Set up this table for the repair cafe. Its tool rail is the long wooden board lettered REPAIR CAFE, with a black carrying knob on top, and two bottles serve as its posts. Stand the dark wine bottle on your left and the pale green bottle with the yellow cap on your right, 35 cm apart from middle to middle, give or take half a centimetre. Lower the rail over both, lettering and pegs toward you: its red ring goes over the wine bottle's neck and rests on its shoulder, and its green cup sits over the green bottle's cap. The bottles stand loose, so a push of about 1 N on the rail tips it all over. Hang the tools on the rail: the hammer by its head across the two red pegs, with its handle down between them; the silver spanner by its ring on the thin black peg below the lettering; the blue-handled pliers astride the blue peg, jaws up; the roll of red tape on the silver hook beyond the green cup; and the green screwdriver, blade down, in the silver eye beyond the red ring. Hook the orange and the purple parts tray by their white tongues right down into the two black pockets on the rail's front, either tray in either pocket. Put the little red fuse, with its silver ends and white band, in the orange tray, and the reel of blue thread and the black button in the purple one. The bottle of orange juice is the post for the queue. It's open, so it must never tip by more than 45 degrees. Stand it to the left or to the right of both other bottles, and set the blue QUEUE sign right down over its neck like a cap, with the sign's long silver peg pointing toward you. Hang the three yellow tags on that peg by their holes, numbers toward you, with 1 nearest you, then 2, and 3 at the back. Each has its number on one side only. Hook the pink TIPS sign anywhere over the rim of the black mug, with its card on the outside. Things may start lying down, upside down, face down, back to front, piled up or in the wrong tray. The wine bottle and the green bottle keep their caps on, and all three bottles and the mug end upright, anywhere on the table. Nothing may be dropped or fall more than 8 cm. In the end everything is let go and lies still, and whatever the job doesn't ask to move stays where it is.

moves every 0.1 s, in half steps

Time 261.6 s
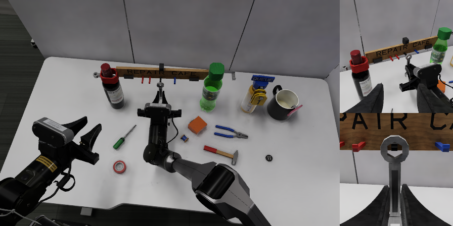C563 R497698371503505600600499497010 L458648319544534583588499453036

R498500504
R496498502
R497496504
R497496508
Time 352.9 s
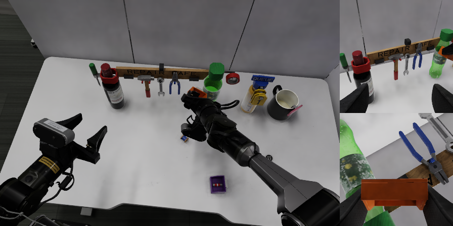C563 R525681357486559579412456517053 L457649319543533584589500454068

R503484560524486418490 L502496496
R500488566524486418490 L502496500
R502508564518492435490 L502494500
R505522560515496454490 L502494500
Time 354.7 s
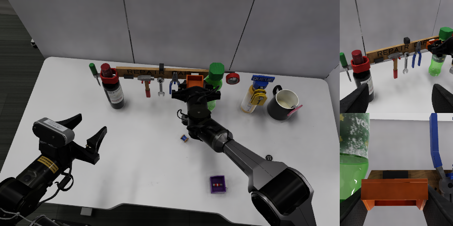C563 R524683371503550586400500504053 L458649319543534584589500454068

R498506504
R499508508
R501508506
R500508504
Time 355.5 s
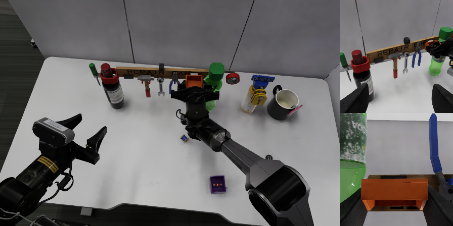C563 R524685372504550587400499505053 L458649319543534584589500454068

R502516498
R502520498
R502518498
R500516498
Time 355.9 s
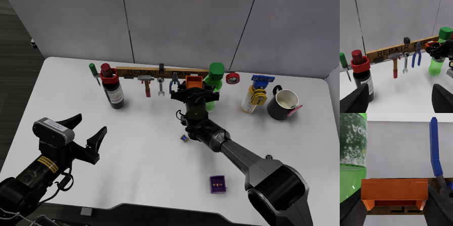C563 R524686372504549587400499505053 L458649319543534584589500454068

R500512498
R500510498
R500510498
R500510498
R500510498
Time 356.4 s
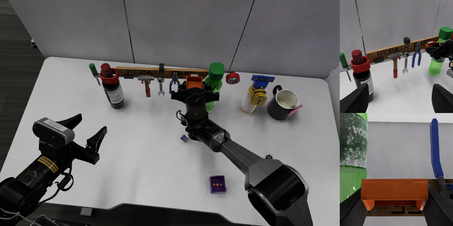C563 R524686372504550587400499505053 L458649319543534584589500454068

R500508498
hold
hold
hold
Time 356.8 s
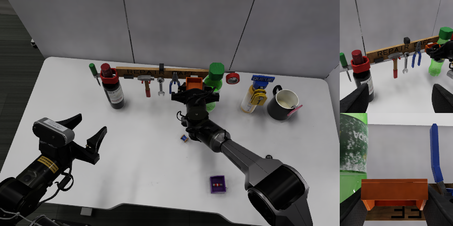C563 R524687372503550586400500504053 L458649319543534584589500454068

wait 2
R502500500
R500506500
R500510500
R500508500
R500506500
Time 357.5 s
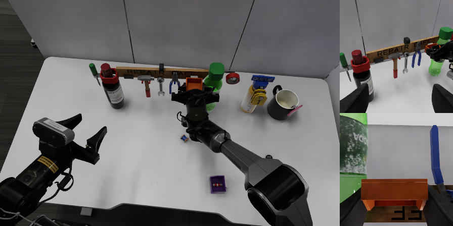C563 R524688372503550587400500504053 L458649319543534584589500454068

R500504500500500500516
R500504500500500500516
R500504500500500500510
R500504500
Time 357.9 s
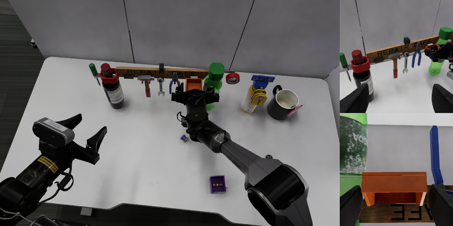C563 R524688372503550587400499504068 L458649319543534583589500454068

R500504500
hold
R500492482
R498484466
R498478464
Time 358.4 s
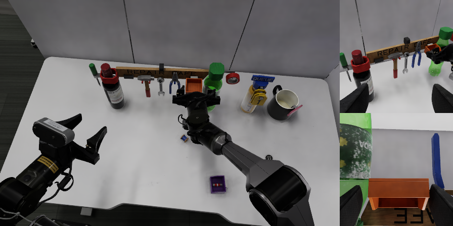C563 R525689369503551586400500503068 L458649319543534583589500454068

R496468466
R498470470
R501474472
R501478476
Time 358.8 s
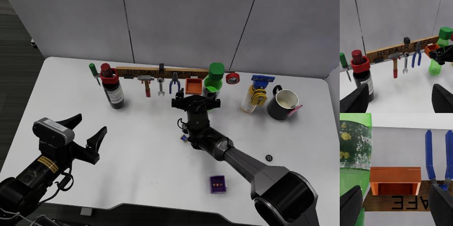C563 R524686365502550586400500502068 L458649319543534583589500454068

R501480478
R502480480
R502480480
R502480482
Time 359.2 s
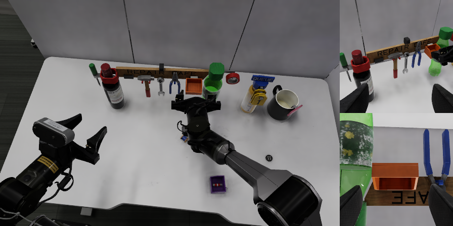C563 R524684362502550586400500503068 L458649319543534583589500454068

R502482486
R503486490
R503488494
R503490494
R501488494
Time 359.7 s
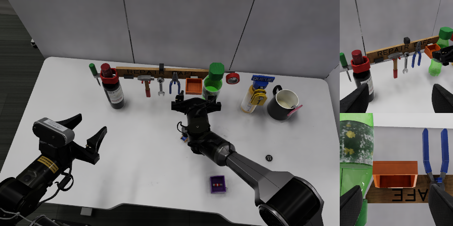C563 R524684361502550586400500503068 L458649319543534583589500454068

R503488494
R502490496
R502494498
hold
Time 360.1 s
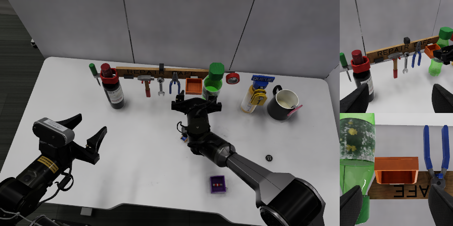C563 R524682361503550587400499504068 L458649319543534583589500454068

hold
hold
R505492473489514509460
R509484444480530521460
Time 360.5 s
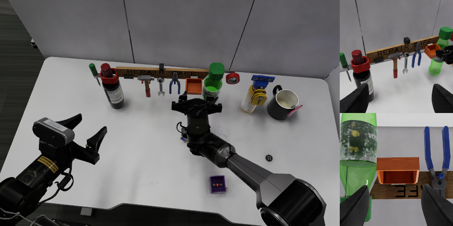C563 R524682360505551586400499506053 L458649319543534583589500454068

R518494419471544530465
R525508408468552536485
R531526406466554536495
R535540403464556537500
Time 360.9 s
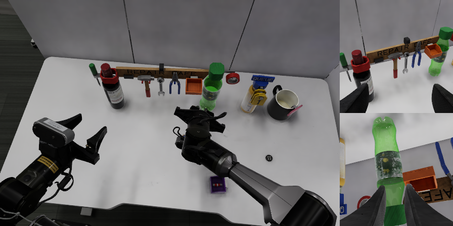C563 R529683343518568571409484538019 L458649319543534583589500454068

R537552403464558537500
R539560403464558537500
R539564403464558539500
R537566405464558539500
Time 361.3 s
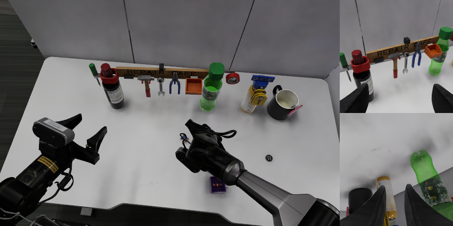C563 R535691326522584549430479568018 L458649319543534583589500454068

R533570407464558539500
R536574411464560539500
R534578415464560537500
R531580420464560539500
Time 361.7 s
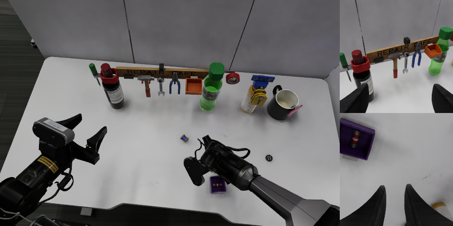C563 R542703310518596522461486591018 L458649319543534583589500454068

R520582433468556538500
R513582442470554538500
R506574465478546531500
R502564482483538526500
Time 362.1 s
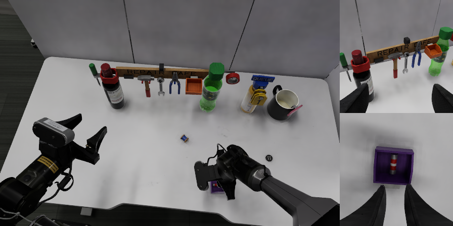C563 R545715299504600502491498600018 L458649319543534583589500454068

R498542498492524517500
R497526504497512508500
R497514506
R499510506
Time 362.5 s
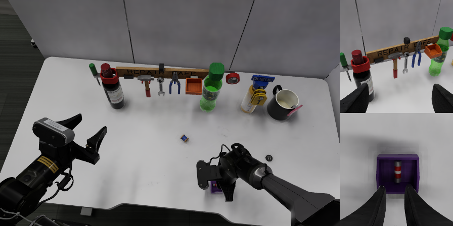C563 R545718298499600499497501600018 L458649319543534583589500454068

R499508506
R499508506
R501508506
R500504504
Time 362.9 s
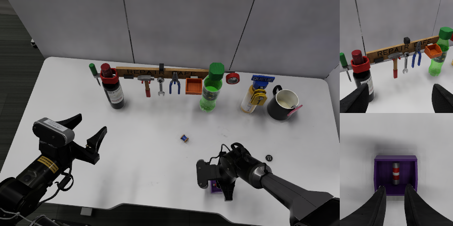C563 R545719299499600500498500600018 L458649319543534583589500454068

hold
hold
hold
R498518500
R498536500
